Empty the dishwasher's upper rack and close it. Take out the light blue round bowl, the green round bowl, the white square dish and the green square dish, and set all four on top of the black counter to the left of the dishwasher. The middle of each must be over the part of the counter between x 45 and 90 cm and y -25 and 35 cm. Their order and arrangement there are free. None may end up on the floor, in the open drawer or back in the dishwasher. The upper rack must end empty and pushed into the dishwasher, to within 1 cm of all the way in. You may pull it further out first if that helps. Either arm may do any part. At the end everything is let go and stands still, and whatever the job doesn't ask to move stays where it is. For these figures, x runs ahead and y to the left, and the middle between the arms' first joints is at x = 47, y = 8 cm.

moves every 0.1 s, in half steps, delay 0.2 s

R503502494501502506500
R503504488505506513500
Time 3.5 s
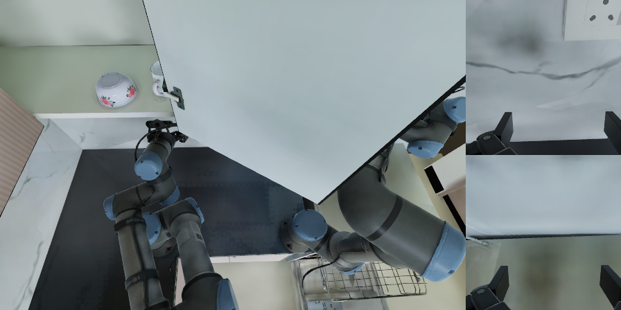C560 R663698406498589546600501504087 L436692398499552585600500501088

R510512477509514527500
R513518469513520537500
R521526452517530556500
R522530440520536568500
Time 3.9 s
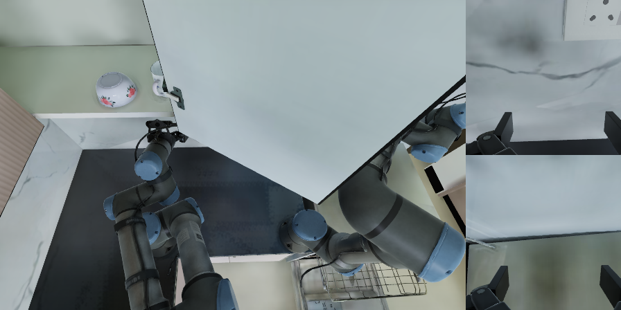C560 R664699403491586550599511499087 L436692398499552585600500501088

R527534426523542580500
R529536422522544584500
R528536414522548586500
R526536412522548584500
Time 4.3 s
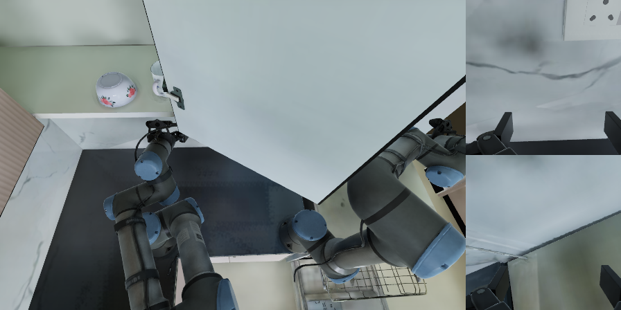C560 R668705392469570565582554481087 L436692398499552585600500501088

R525536410522548582500
R525536410522548582500
R525534408521548580500
R525532408521548580500
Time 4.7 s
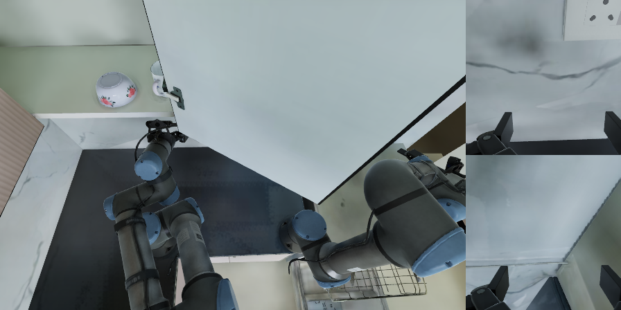C560 R673712374463535586527593474087 L436692398499552585600500501088

R525532410521548578500
R523534410521548578500
R523538408519550574500
R525540408519550574500
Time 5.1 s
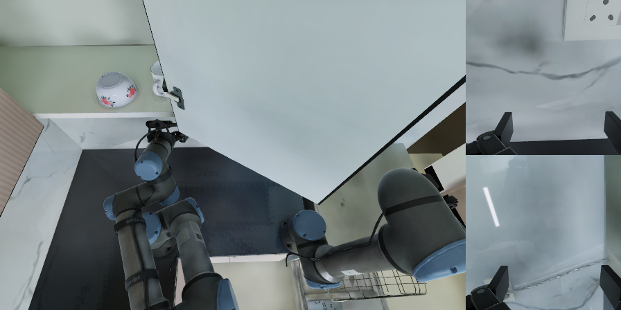C560 R677718357481508598471595487087 L436692398499552585600500501088

R525544408517550574500
R525546408515550574500
R523552406513550572500
R523556406512550569500
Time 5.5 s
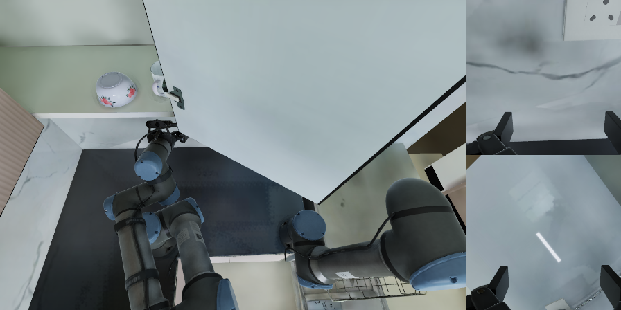C560 R681725342509495600434575509087 L436692398499552585600500501088

R521560404510550569500
R519560403508550569500
R516564399503548571500
R514568399501546572500
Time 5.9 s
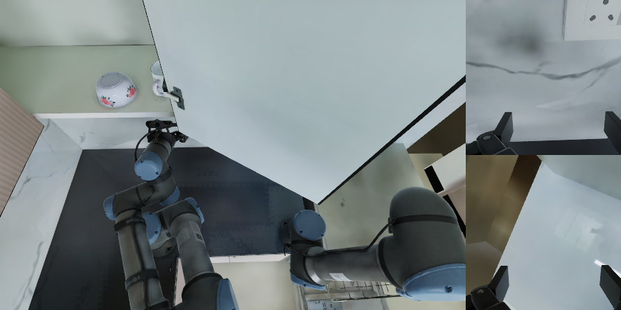C560 R685735324541500591416538538087 L436692398499552585600500501088

R510570394499544572500
R508570394497542572500
R502568392493538574500
R498566389493536576500
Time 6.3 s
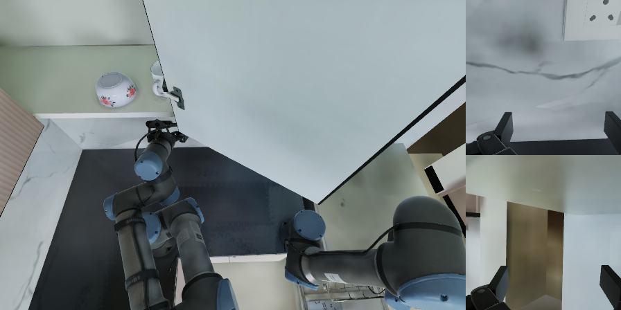C560 R687749303562528573425494566087 L436692398499552585600500501088

R495562385491532577500
R493560381491530577500
R490560374486524579500
R486560372486520581500
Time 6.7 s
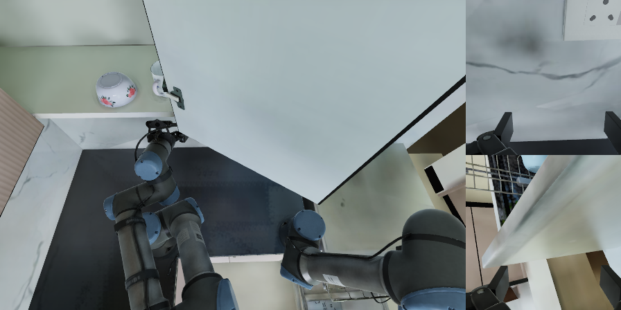C560 R687761282554561558450467580087 L436692398499552585600500501088

R486558372486514579500
R488558376487512575500
R490554397488506561500
R492550415489504549500
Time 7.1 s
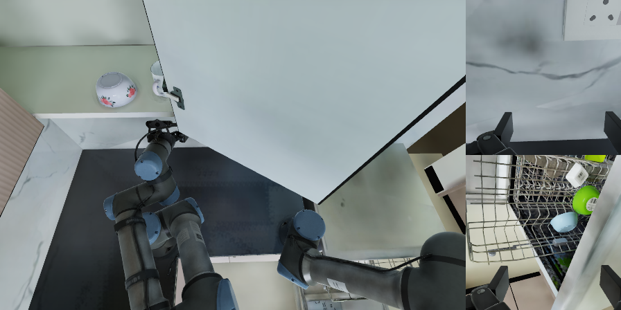C560 R684771259522585547480457588087 L436692398499552585600500501088

R493536445493502531500
R496528461496502522500
R498514484499500510500
R499506492
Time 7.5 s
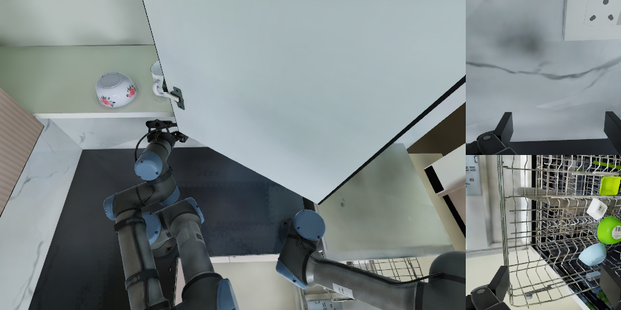C560 R683778247502590543491458590087 L436692398499552585600500501088

hold
hold
R492514499498500500484
R486528497496500500484
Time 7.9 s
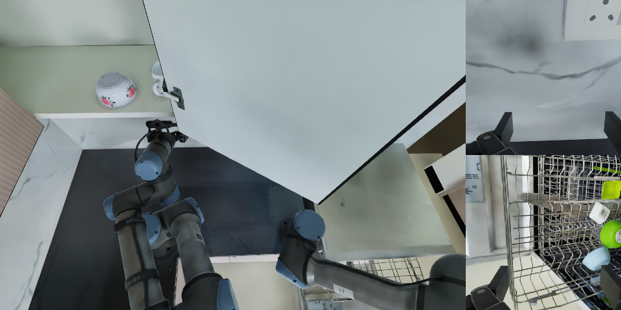C560 R683779246499591542493458590087 L436692398499552585600500501088

R468560495490500497468
R455582492486500497483
R437612490482502496468
R433624486482502496483
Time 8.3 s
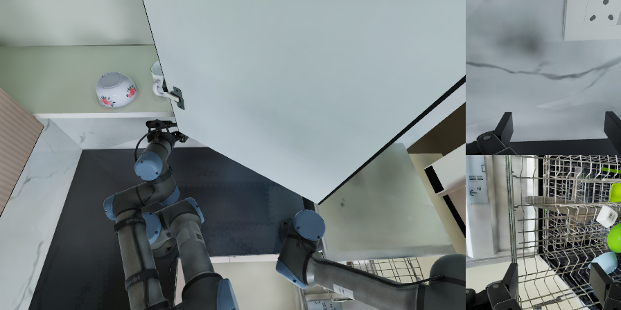C560 R679786246500592539492461592063 L436692398499552585600500501088

R431634487482502496479
R433632490482500496493
R448622497486500497495
R460614502488500497500
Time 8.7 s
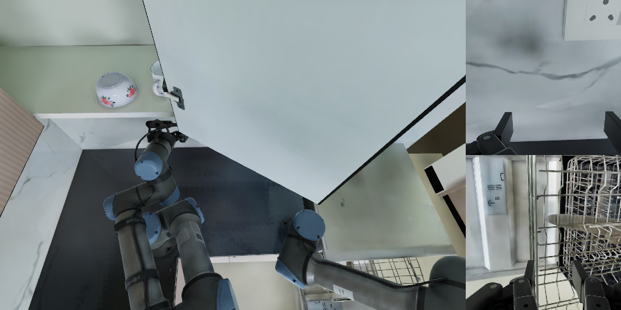C560 R666812243503596527492473596034 L436692398499552585600500501088

R481590508
R491572511
R499544510
R501530506
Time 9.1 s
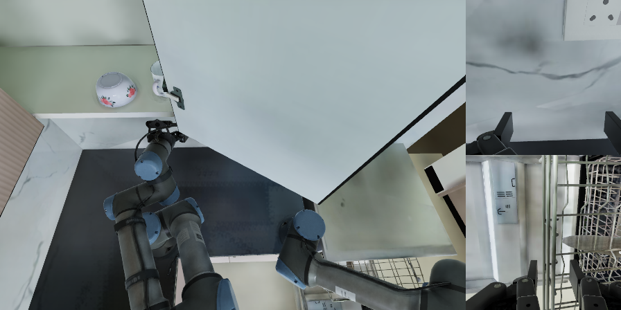C560 R661828244504597522492479597034 L436692398499552585600500501088

R502512504500500500466
R502506502500500500466
R500502502500500500466
R500502500500500500483
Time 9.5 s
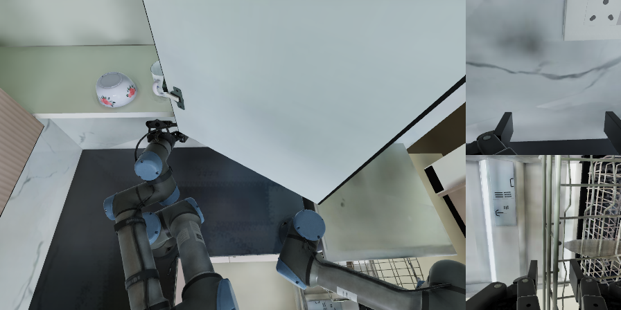C560 R661833245504598522492478597025 L436692398499552585600500501088

R500502500500500500493
R500498500500500500493
R501498492500500500493
R501498486
R503498468
R504498460
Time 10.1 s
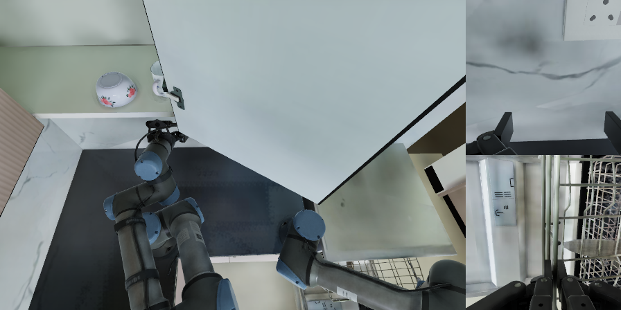C560 R661833244504598522492479597006 L436692398499552585600500501088

R504500440
R504500432
R506500416
R506500412
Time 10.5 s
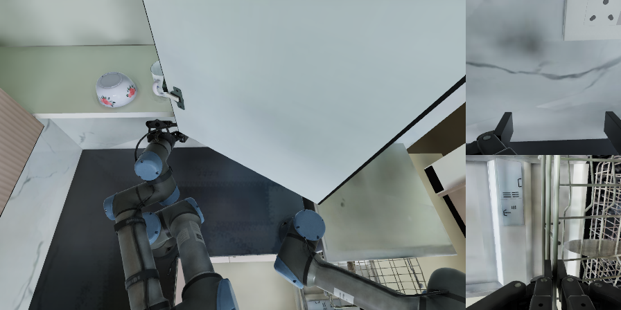C560 R661833236504597522492478597006 L436692398499552585600500501088

R507500404
R507500404
R507502404
R507502406
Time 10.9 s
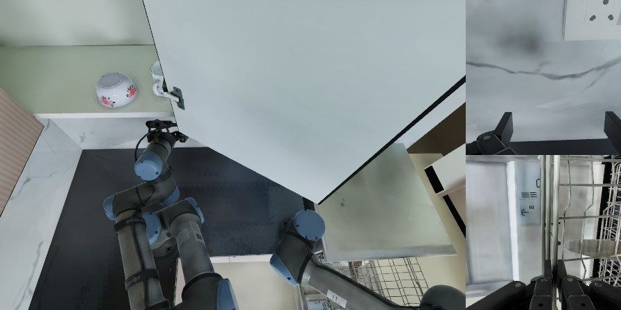C560 R662833218504597522492478597006 L436692398499552585600500501088

R507502406
R507502406
R508502412
R508502418
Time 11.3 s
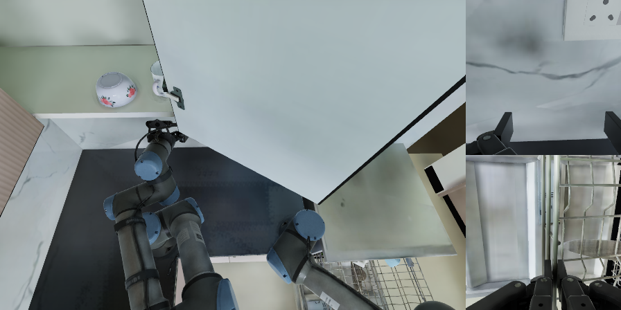C560 R663834203504597522492478597006 L436692398499552585600500501088

R506502434
R505500446
R503500464
R505500472
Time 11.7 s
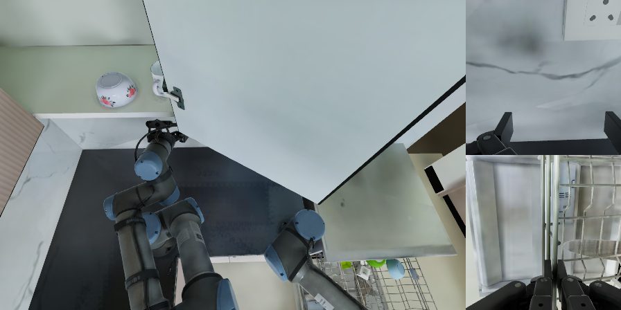C560 R664834188504597522492478597006 L436692398499552585600500501088

R503500486
R503500494
hold
hold
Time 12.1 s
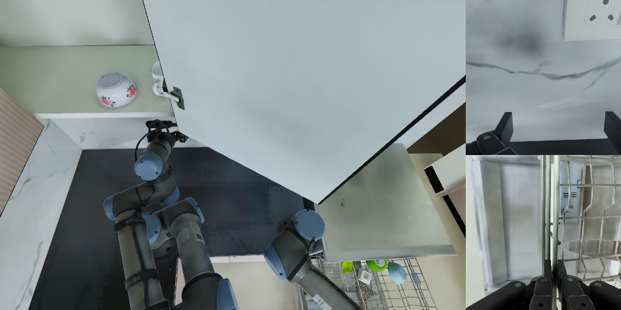C560 R664834184504597522492478597006 L436692398499552585600500501088

R502500500500500500523
R502500500500500500523
R502500500500500500523
R500500500500500500513
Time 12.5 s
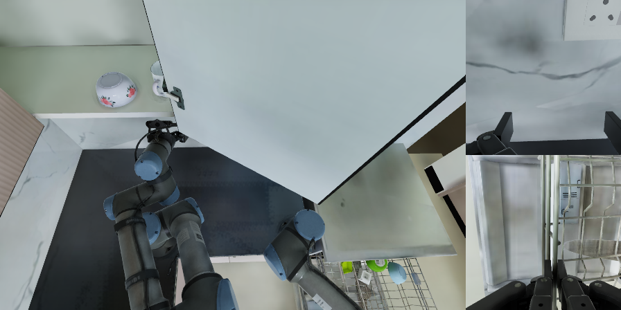C560 R665834184504598522492478597017 L436692398499552585600500501088

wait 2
R500490498
R500478496
R503454506500504504500
R504436516499508508500
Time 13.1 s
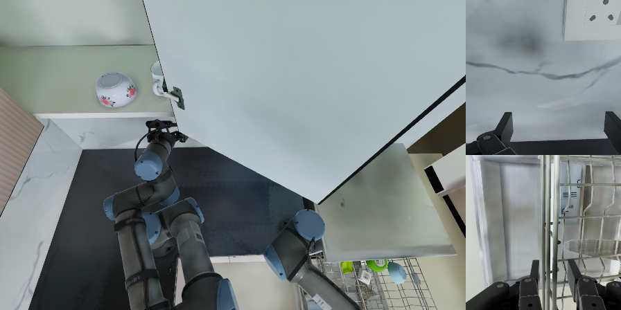C560 R665834184504597522492478597029 L436692398499552585600500501088

R513428551500516518521
R521428578502522526521
R529446617505530535537
R531464636506534539524
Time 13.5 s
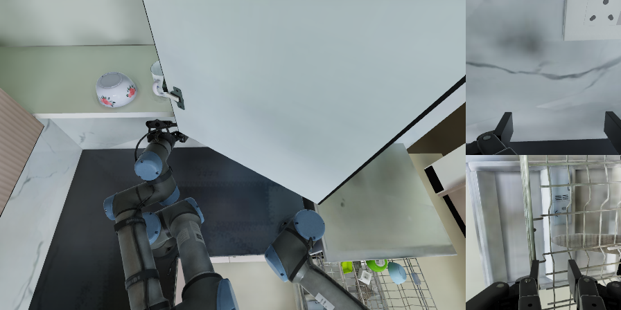C560 R666823190498597522500478597036 L436692398499552585600500501088

R532492652508538541517
R532504654508538541507
R529520655508538541500
R527528655510538541500
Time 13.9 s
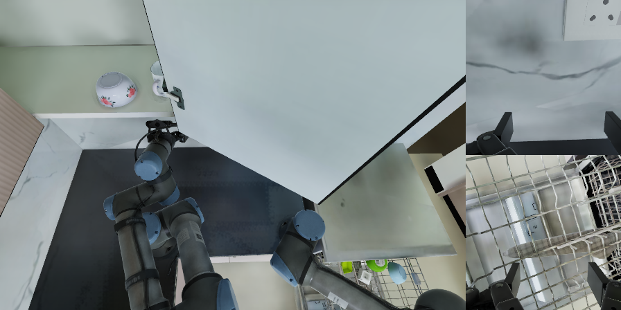C560 R672818219477593530531477592067 L436692398499552585600500501088

R527534655508538541500
R528534653508538539500
R525532639507534535500
R523530623505530531500
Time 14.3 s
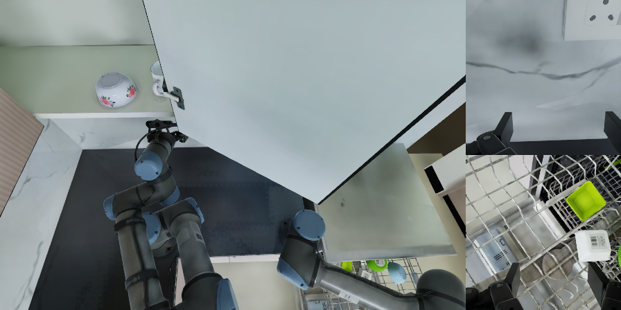C560 R677823244465584541554483582067 L436692398499552585600500501088

R516522586504522522500
R510516561502514516500
R504506526501506506500
R503502512
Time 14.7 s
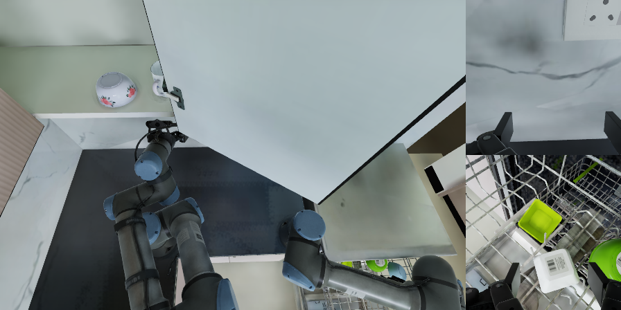C560 R680828264458576550570492571067 L436692398499552585600500501088

hold
hold
hold
hold
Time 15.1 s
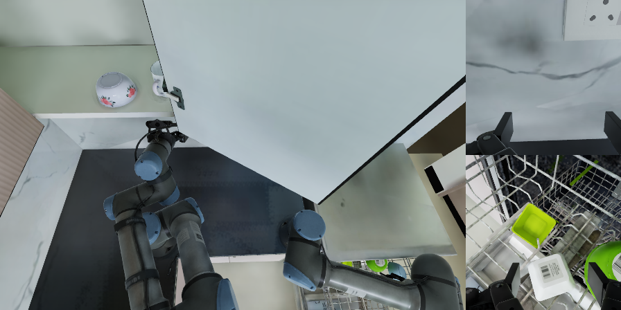C560 R681828267457575551572493570067 L436692398499552585600500501088

R502498500498506502500
R504498502494510503500
R505500507487522507500
R509500509483530510500
R509502511481536512500
R509502511481536512500
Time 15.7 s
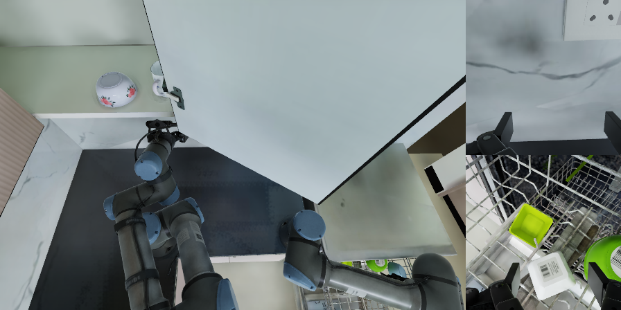C560 R681828267460576551578499563067 L436692398499552585600500501088

R507500509485526509500
R505500507489518505500
R504500504494508501500
hold
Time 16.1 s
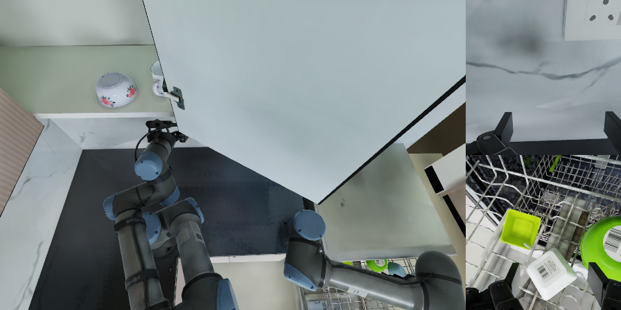C560 R683828269465579550589511545067 L436692398499552585600500501088

hold
hold
hold
R498500498502492498500
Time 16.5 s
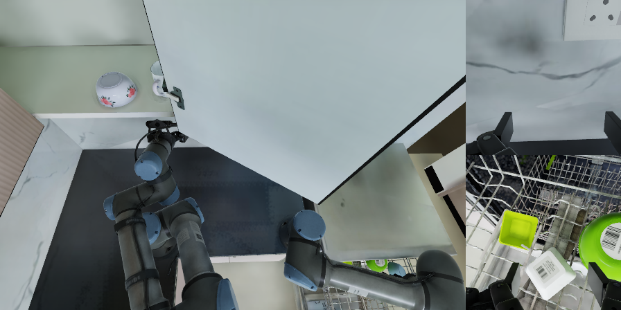C560 R683829269466580549589512543067 L436692398499552585600500501088

R496500498506486497500
R490498495511472491500
R485500493515462487500
R483500490518454484500
R485500491520452484500
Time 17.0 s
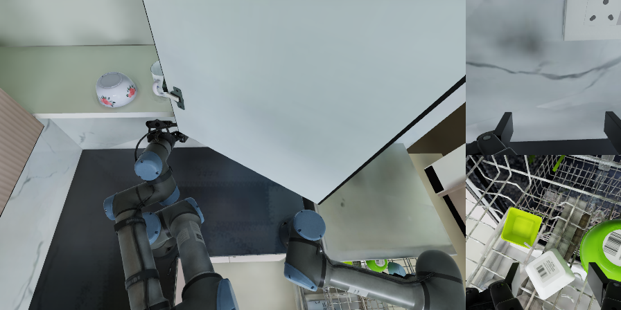C560 R682828268462579548582504557067 L436692398499552585600500501088

R486502495515464487500
R490502497511474491500
R494502499504488496500
R496502500
